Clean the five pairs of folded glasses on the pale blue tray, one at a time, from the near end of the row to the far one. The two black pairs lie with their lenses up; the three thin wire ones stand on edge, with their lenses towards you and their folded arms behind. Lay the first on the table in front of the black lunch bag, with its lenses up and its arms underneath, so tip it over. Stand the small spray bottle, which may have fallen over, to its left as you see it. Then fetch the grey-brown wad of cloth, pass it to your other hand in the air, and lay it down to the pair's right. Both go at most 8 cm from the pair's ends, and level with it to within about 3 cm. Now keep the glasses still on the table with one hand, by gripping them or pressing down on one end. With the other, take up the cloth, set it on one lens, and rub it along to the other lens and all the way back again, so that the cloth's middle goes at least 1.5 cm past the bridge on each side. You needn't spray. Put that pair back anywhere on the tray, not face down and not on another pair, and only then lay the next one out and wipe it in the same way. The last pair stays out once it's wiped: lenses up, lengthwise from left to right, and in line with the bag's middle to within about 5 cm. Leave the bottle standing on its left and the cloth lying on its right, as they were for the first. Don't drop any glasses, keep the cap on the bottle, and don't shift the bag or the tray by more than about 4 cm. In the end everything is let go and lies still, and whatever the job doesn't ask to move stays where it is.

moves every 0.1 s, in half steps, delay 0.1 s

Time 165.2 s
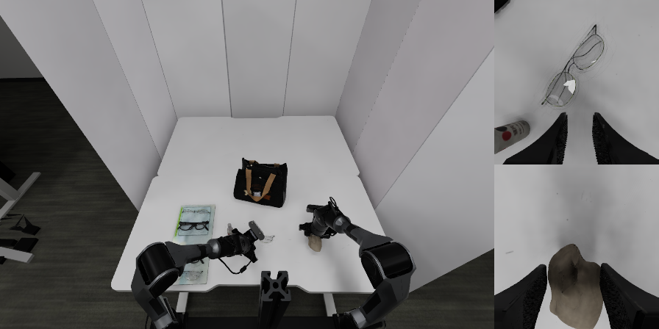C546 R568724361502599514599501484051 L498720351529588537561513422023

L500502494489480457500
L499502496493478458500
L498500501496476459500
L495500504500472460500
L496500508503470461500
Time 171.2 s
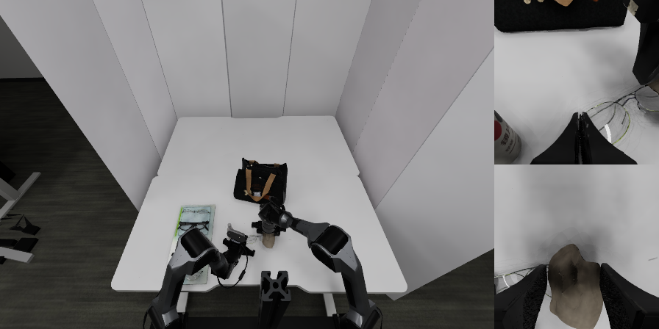C546 R520733368503599514598500482051 L494735365539550577591495458000

R488512507 L490532484488500507500
R487514505 L489536483486500507500
R489514504 L489538483484500508500
R492510503 L489538481484500510500
R494506502 L489538481484500510500
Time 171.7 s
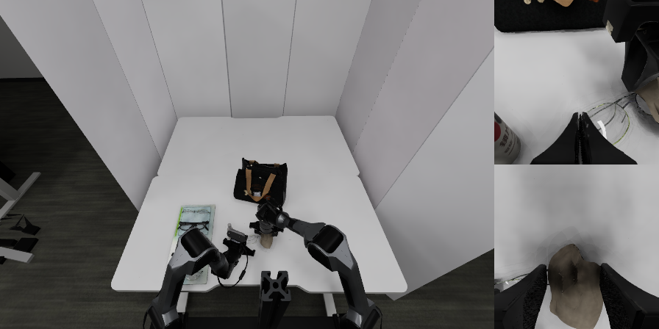C546 R518735369503599514598499482051 L494735366539550577591494458000

R496504501 L489538481486500509500
R496504501 L489536481486500509500
R496504501 L489538481486500509500
R496504501 L489538481484500510500
R496504501 L491538480484500510500
R496504501 L488538479484500510500
R498504501 L489538481486502509500
L489536481486502509500
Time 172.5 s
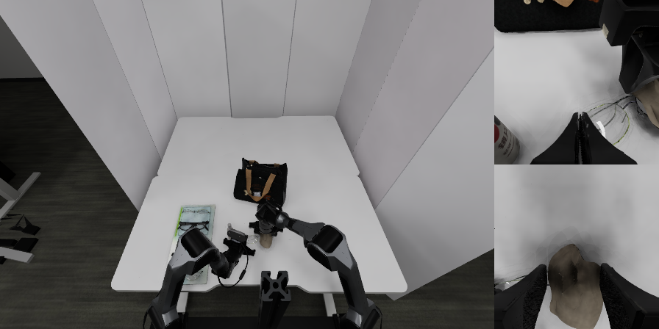C546 R517735369503599515598500482051 L494735366539550577591494458000

L489534481486502509500
R483502500 L489536481486500509500
R468502501 L489536481486500509500
R459500498 L489536481486500509500
R460500495 L489536481486502509500
R464500494 L488536479486502509500
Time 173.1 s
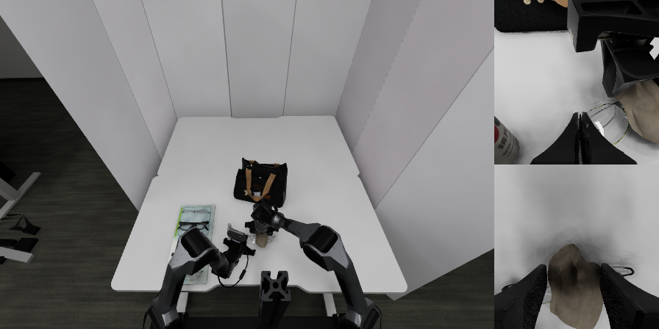C546 R511736370502599516598501482051 L494735366539550577591494458000

R468500494 L488536479486502509500
R475500494 L489536481486500509500
R487500494 L489536481486500509500
R491502493 L488534479486500509500
R492502495 L489534481486502509500
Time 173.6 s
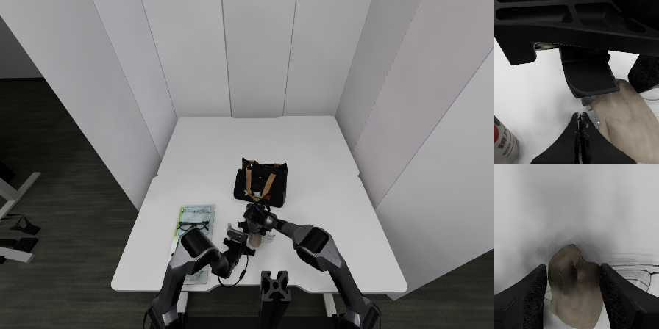C546 R505736371502599517598501482051 L494735366539550577591494458000

R487500494 L488534479486502509500
R487500492 L488534479486502509500
R485500493 L488534479486500509500
R485500493 L489534481486500509500
R485500493 L489534481486502509500
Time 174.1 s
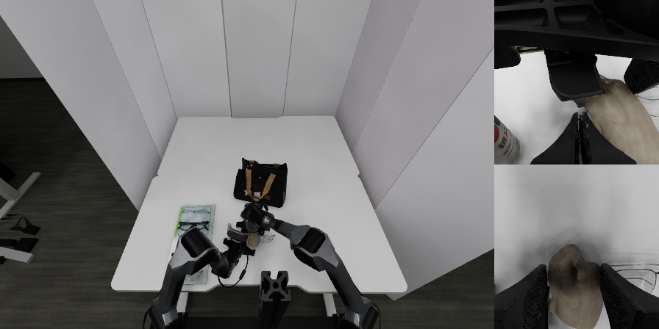C546 R504736371504599515598499482051 L494735366539550577591494458000

R487500492 L491534480488502509500
R487498492 L490534478488502509500
R487498492 L489534481488502509500
R500500500500500500490 L491534480486502509500
L491534480486502509500
L490534478488502509500
L490534478488502509500
L491534480486502509500
L491534480486502509500
L490534478488502509500
L490534478488502509500
L491534480488502509500
L489534481486502509500
L491534480486502509500
L490534478488502509500
R512498504 L490534478488502509500
R526496508499500504490 L491534480486502509500
R541496507 L491534480486502509500
R553496504 L490534478488502509500
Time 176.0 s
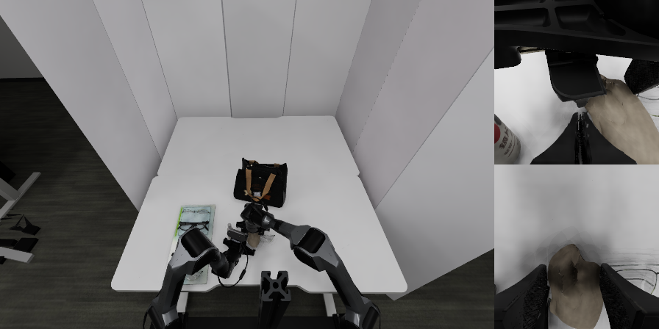C546 R504736371502599516598501482051 L494735366539550577591494459000

R563498503 L488534479486502509500
R571498502496502495490 L488534479486502509500
R571498502495502493490 L490534478486502509500
R566498502495502493490 L488534479486502509500
R556496501498502494490 L488534479486500509500
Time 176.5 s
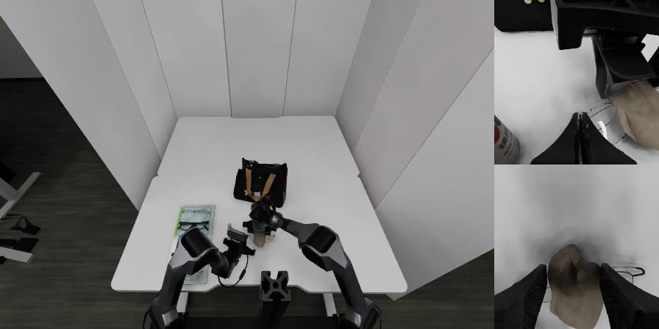C546 R511735371500599516598503482051 L494735366539550577591494459000

R545496501 L488534479486500509500
R541496502 L490534478486502509500
R542496504 L490534478486502509500
R546494503498502494490 L490534478486502509500
R548494504498502494490 L490534478486502509500
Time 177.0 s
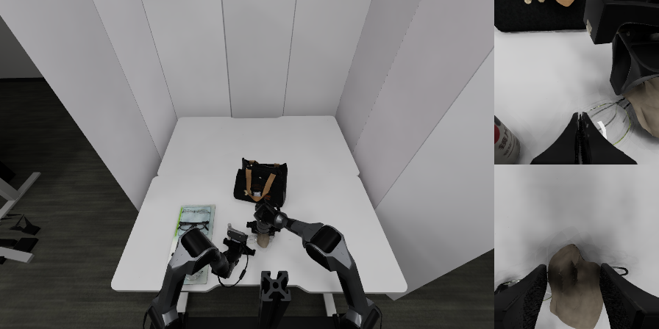C546 R514735370500599516598503482051 L494735366539550577591494459000

R547494502498500494490 L490534478486502509500
R540494505498500494490 L488534479486502509500
R532494506 L488534479486502509500
R527494505 L488534479486500509500
R527494503 L488534479486500509500
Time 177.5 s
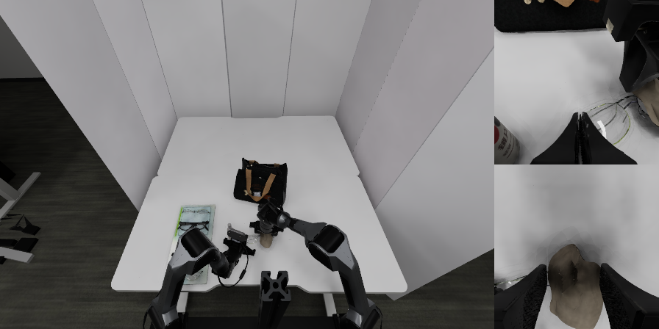C546 R517735370500599516598502482051 L494735366539550577591494459000

R500500500500500500490 L488534479486502509500
L490534478486502509500
L490534478486502509500
L488536479486500509500
R503500503 L488534479486502509500
L490534478486502509500
L490534478486502509500
L488534479486500509500
L488534479486502509500
L490534478486502509500
L490534478486502509500
L488536479486500509500
R502474499 L493494486495502504500
R504448501 L497452491504502501500
R533444497 L498444477501508504500
R561448493 L501440468498512505500
R576460492 L502450463494514506500
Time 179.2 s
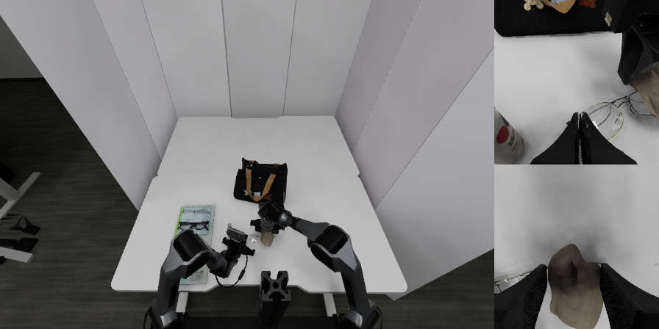C546 R520731370500599516598503482051 L494730364540552576590494456000

R583476487 L505470460488518509500
R583482483 L508482459487520511500
R575484484501498502490 L511490460487522511500
R577484483 L513492459490524512500
R579484484503498501490 L515490460490526512500
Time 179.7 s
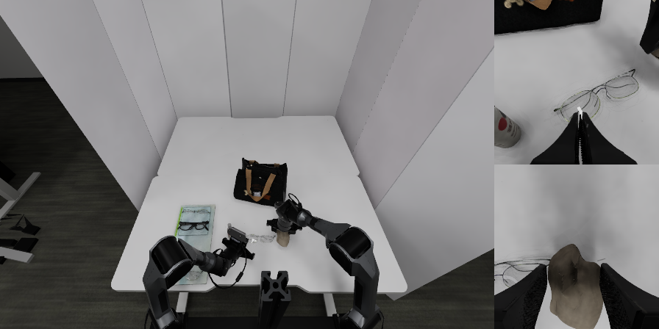C546 R537727367502599515598501482051 L495726357545561566585494447000

R575486484 L516490462490526512500
R577486485502498499490 L518488466491526512500
R579486484 L520486472492528513500
R575486484 L519484476493526511500
R577486483 L518484479494526513500
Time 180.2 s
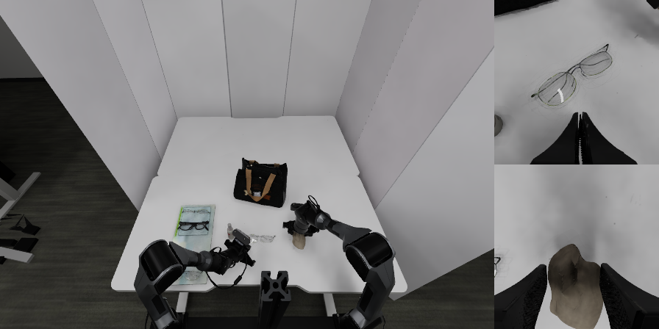C546 R555726364502599514598500482051 L498726349549572549574496433000

R579488482501496502490 L517484483494526513500
R575488484 L516484486496524512500
R547490487 L517484488495528515500
R519490493 L517484489494530519500
R503492497 L519484495493534522500
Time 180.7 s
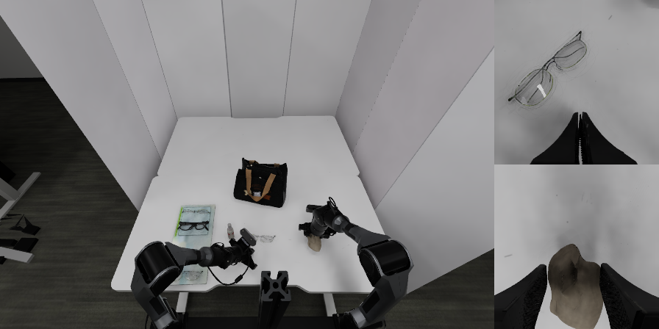C546 R568725361502599514599500483051 L501725346548580537563497422000

R499492498 L519486500494534524500
R497492497 L519490506492534526500
R499492496 L516494509491532527500
R499494498 L515494518491534529500
R499496498 L513494525494534530500
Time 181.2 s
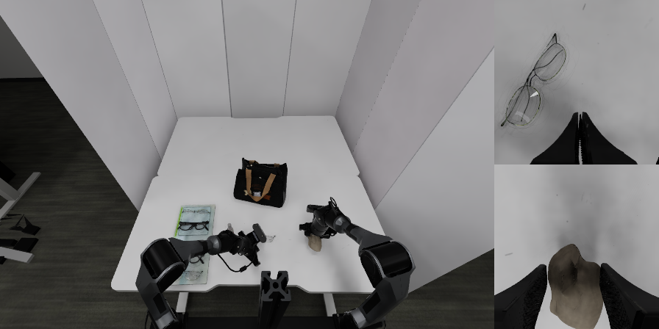C546 R568725361501599515599501484051 L506724347541589520544500410000

L514492533494532532500
L512492540494532532500
L512492545496530531500
L509492542497528527500
L507494536497522522500
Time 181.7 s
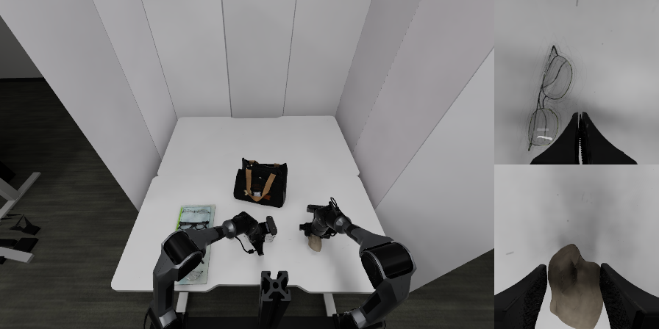C546 R568724361501599515599502484051 L511723356522597508522503403000

L505494530498518518500
L502492525499514515500
L501492521500512513500
L502492518500510511500
L502492518499510509500
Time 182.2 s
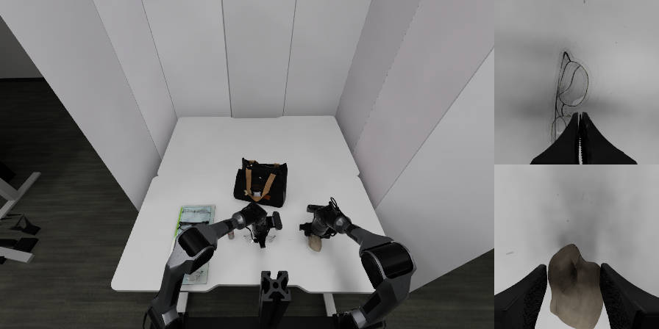C546 R568724361501599515599502484051 L512723362513599505513503401000

L502490516501508508500
L502490516501508508500
L500490513500508506500
L500492506501506504500
L499492503
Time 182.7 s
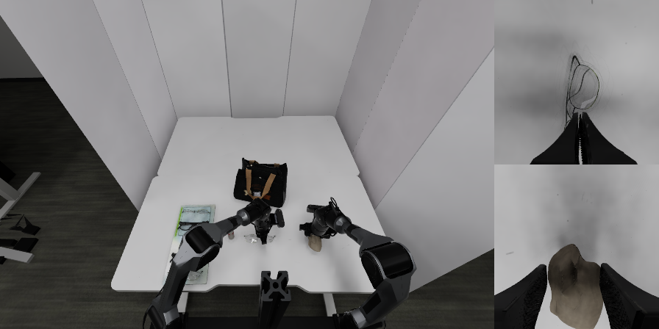C546 R568724361501599515599502484051 L513723365508600504509503400000

L499492503
L500492500
L500492500
L500492500
L500492500
L502492499
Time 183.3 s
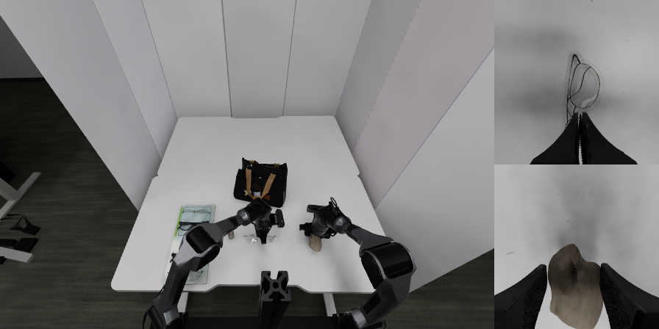C546 R568724361501599515599502484051 L513723365508600504508503400000

L503492501
L503494501
L502496499
hold
hold
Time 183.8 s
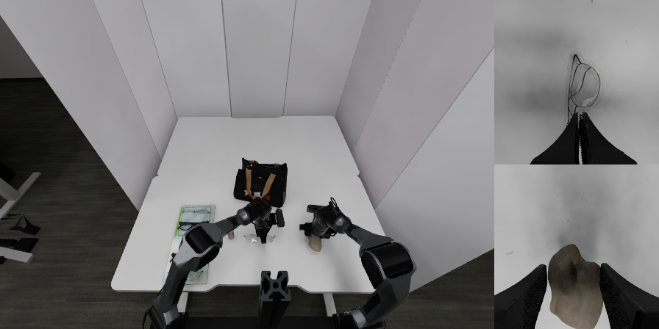C546 R568724361501599515599502484051 L513722365508600505508504400000

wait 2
L500502500500500500540
L500502500500500500540
L500502500500500500540
L499502498498500501530
L499502498498500501517
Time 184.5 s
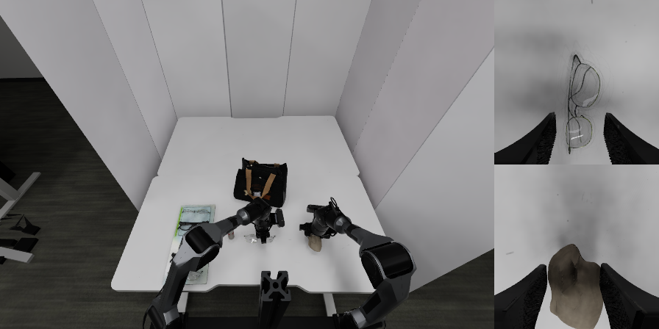C546 R568724361501599515599502484051 L513722365508600505508504400050

L500500500500500500506
hold
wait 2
L513522500495500504500
L522540501493498505500
L525550499492498507500
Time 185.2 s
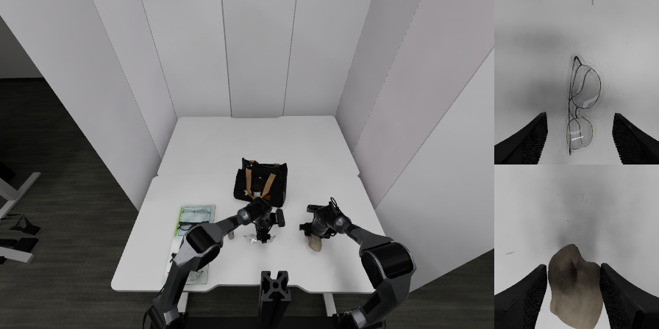C546 R568724361501599515599502484051 L515724366507600504507503400061

L516540496494498506500
L509534497494496506500
L506530498495496504500
L504530499495496504500
L504528499
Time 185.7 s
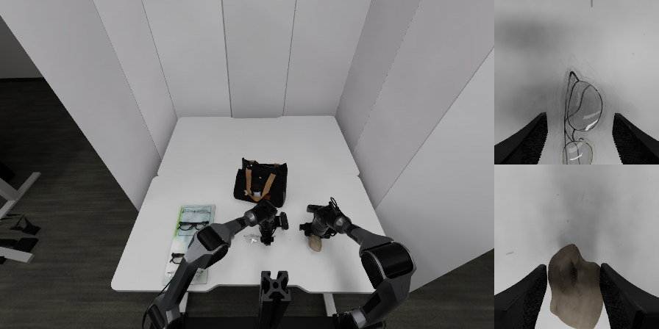C546 R568724361501599515599502484051 L517731365504600500507500400061

L504524499
L504522499497498503500
L504522499
L504522499
L502518499
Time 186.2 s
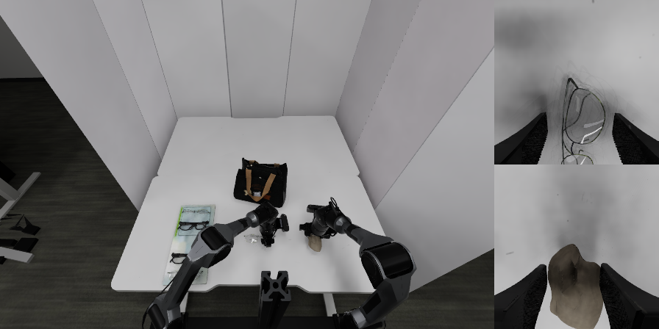C546 R568724361501599515599502484050 L518735365502600498507498400061

L504512499
L504508499
L503506501
L503506501
L503506501
L503504501
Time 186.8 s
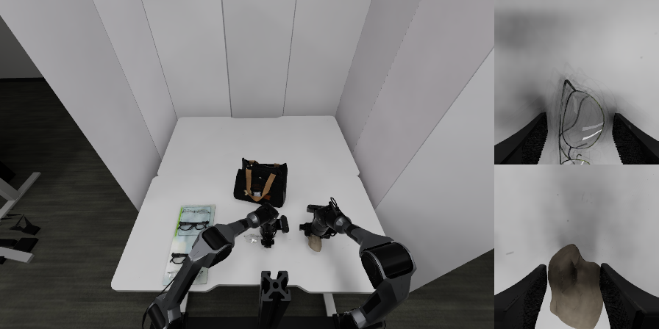C546 R568724361501599515599502484050 L518736365501600498507498400061

hold
hold
hold
L500500500500500500472
L500500500498500501472
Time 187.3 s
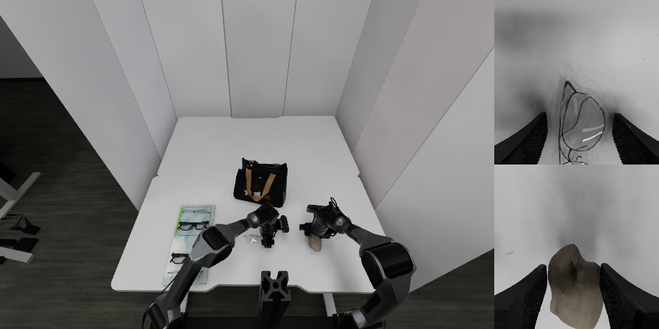C546 R568724361501599515599502484050 L518737365501600498508498400049

L500500500498500501485
L500500500498500501494
L497502499498500501494
L497502497498500501494
L496458489504500494504
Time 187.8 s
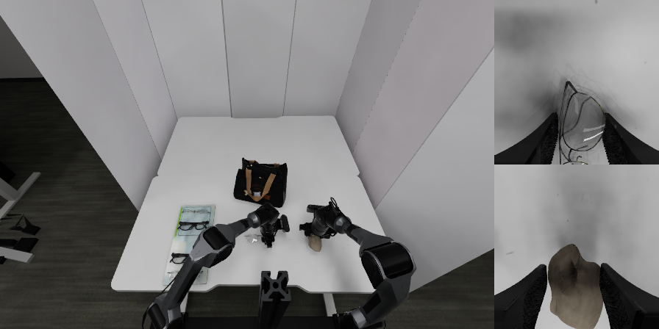C546 R568724361501599515599502484050 L518737365502600498508498400041

L494414479509500490500
L472398459510500488500
L453402447509498488500
L435442445507498491500
L432474448506498494500
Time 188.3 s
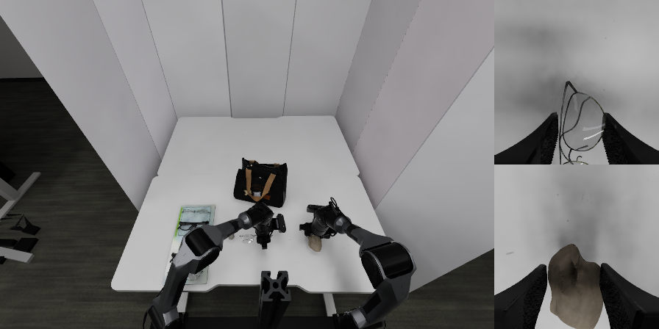C546 R568724361501599515599502484050 L512722358505600501508501400041

L432492452506498494500
L431496461504498494500
L426494467
L423494470502498499500
L422494477
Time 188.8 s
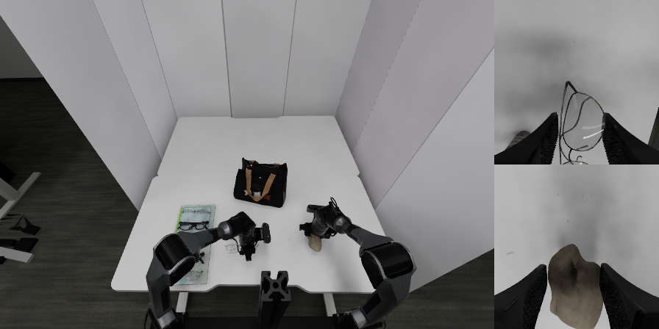C546 R568724361501599515599502484050 L496720347507600502509502400041

L419494482500500500500
L417496487
L416496496500500500500
L417498505
L416498509498500501500
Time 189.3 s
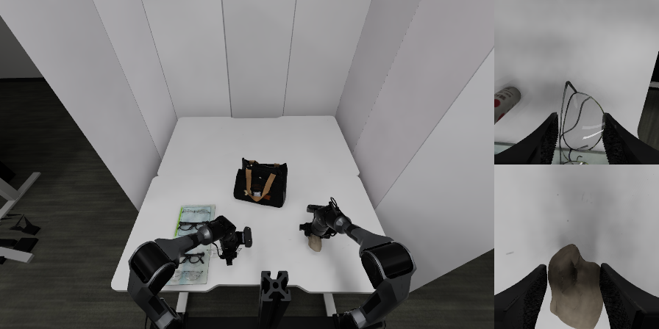C546 R568724361501599515599502484050 L477719343504600501510501400041

L418498519
L418498525498500501500
L418498527
L420498531498500501500
L422498537496500501500
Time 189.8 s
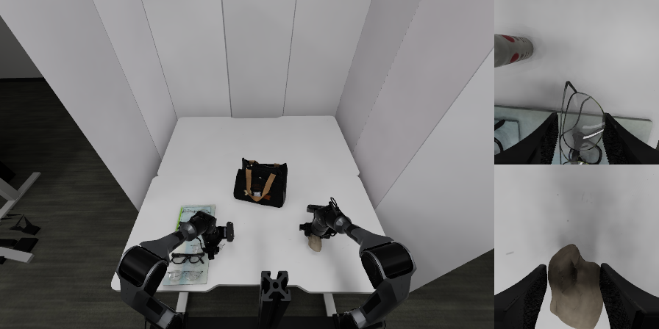C546 R568724361501599515599502484050 L460719349504600501511500401041

L422498539
L428512541496502501500
L433526539
L440534534496500501500
L460524525
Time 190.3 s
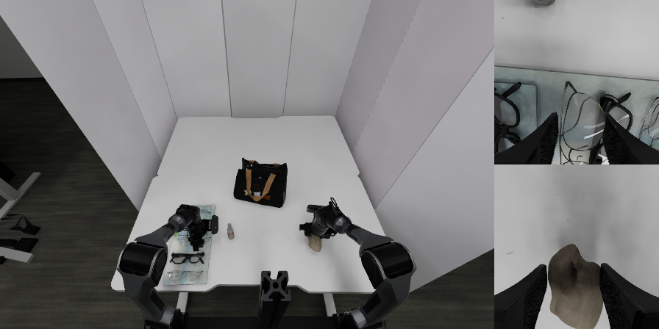C546 R568724361501599515599502484050 L444722357502600497511497401041

L477530519
L488534513
L493538509
L493536505
L494532500
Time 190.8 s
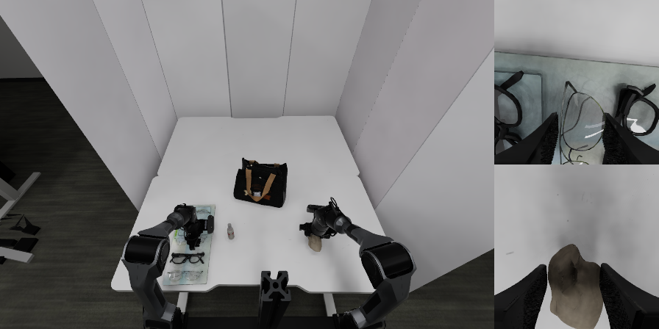C546 R568724361501599515599502484050 L441727359502600497511497401041

L494528500
L494524500
L494522500
L496522499
L495522498
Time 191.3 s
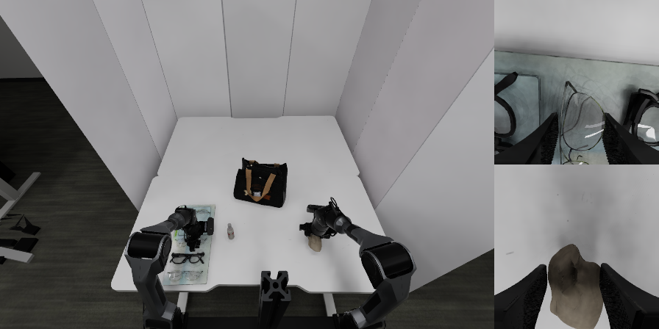C546 R568724361501599515599502484050 L440732360502600498510497401041

L497516497
L497510499
L497506499
L497506499
L499504498
L499504498
L499504496
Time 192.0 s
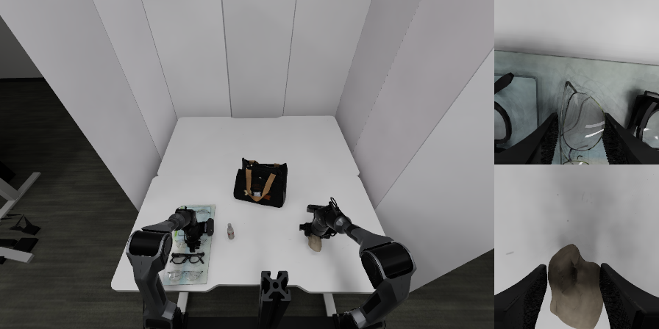C546 R568724361501599515599502484050 L440734360502600498511497401041

L499504498
hold
hold
hold
hold
L500500500500500500515
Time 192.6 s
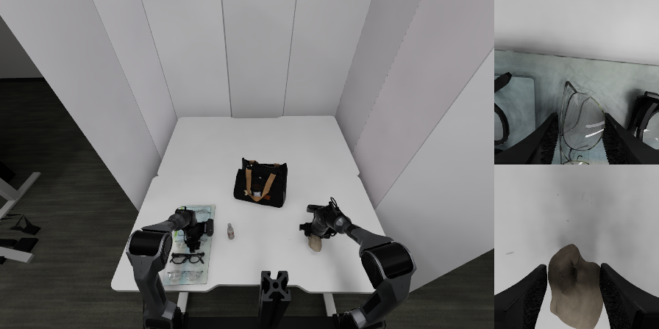C546 R568724361501599515599502484050 L440734360503600498511497401041

L500500500500500500515
L499500498500500500509
hold
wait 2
L499454504
L498412507
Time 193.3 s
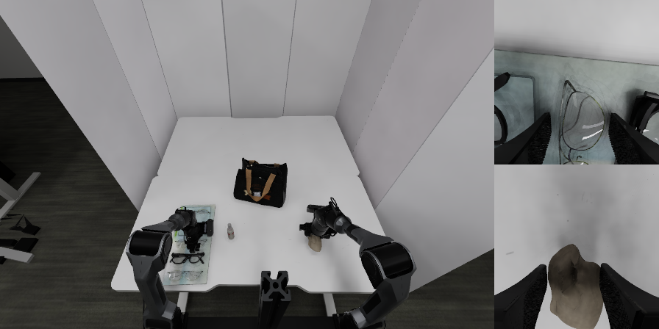C546 R568724361501599515599502484050 L440734360503600498511497401054

L491396539498504501500
L482404568499506503500
L480440569497506503500
L482472551494504502500
L484492533494504502500
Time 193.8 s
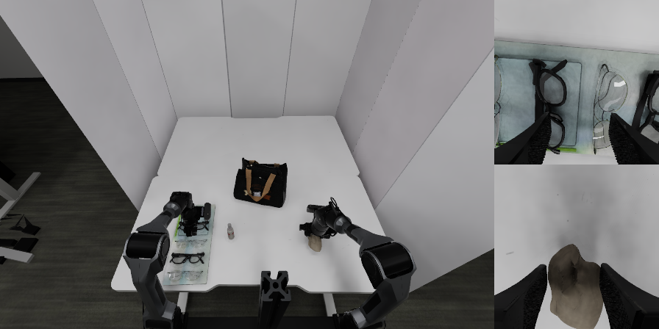C546 R568724361501599515599502484050 L438718372503600499509499400054

L486496526494504502500
L491494522
L492494520
L493494515499502503500
L492494513
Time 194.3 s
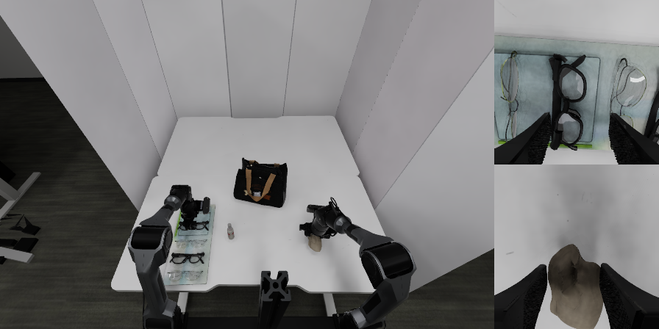C546 R568724361501599515599502484050 L436718377503600497508497400054

L493494515
L490494514497504503500
L493496509
L494496502
L496496499
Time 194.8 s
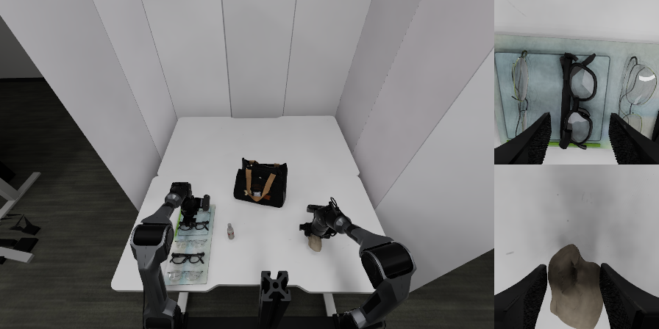C546 R568724361501599515599502484050 L436718380503600497507497400054

L495494498
L495494498
L496496499
L496496501
L498498501
